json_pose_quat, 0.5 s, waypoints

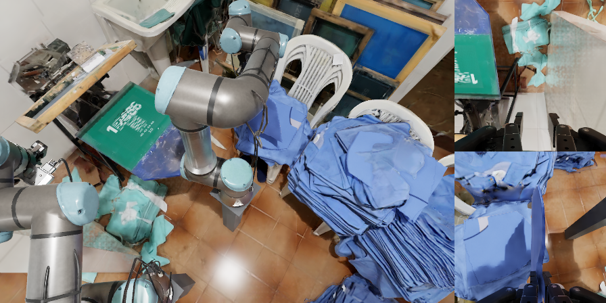R 228 -649 187, -26 3 -97, 8 100 1, 9. L 414 148 428, 47 5 -88, -10 99 0, 34. Camera -167 22 1081, 26 -33 -91, -79 -61 0
{"right": {"position": [0.228, -0.649, 0.187], "rotation": [0.131, -0.038, -0.991, -0.009], "gripper": 0.009}, "left": {"position": [0.414, 0.148, 0.428], "rotation": [0.245, -0.050, 0.968, 0.012], "gripper": 0.034}}

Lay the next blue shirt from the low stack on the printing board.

{"right": {"position": [0.456, -0.625, 0.300], "rotation": [0.173, 0.042, -0.984, 0.007], "gripper": 0.000}, "left": {"position": [0.414, 0.148, 0.429], "rotation": [0.245, -0.050, 0.968, 0.013]}}
